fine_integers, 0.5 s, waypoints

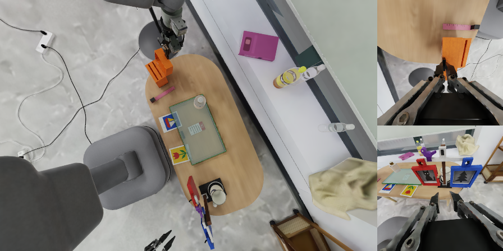R 167 -343 213, 81 15 -57, 19 -98 0, 29. L 461 481 169, -24 -5 -97, -96 -16 24, 8. Camera 411 54 841, 2 6 -100, 93 -37 0
16692,-34270,21270,-26975,-2615,-14145,2919,46059,48146,16941,22513,-18961,-2239,798

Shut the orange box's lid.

16693,-34268,21272,-26981,-2623,-14149,3040,43332,47731,18338,24430,-20615,867,0
